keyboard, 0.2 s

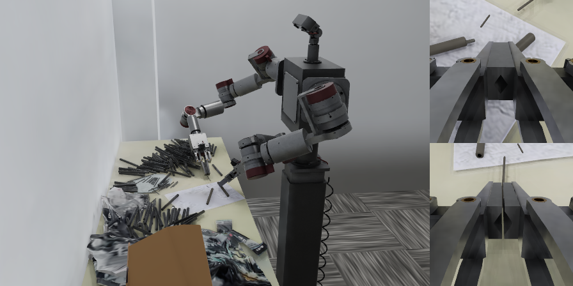R -38 826 1878, 25 61 -75, -95 0 -32, 1. L 32 828 1762, -63 70 33, 46 0 89, 0. Camera 856, 0 34 94, 100 0 0

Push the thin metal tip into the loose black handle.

R> d5 f2 w4 x1
